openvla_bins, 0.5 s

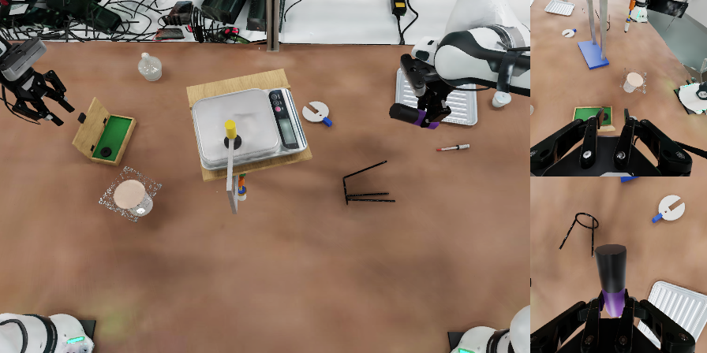R 423 -157 1008, -2 59 81, -12 -80 58, 40. L -509 -156 950, 53 62 58, -27 77 -57, 45. Camera 1023, -1 -42 -91

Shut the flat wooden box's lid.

161 105 157 140 154 122 0 107 113 155 139 160 108 129
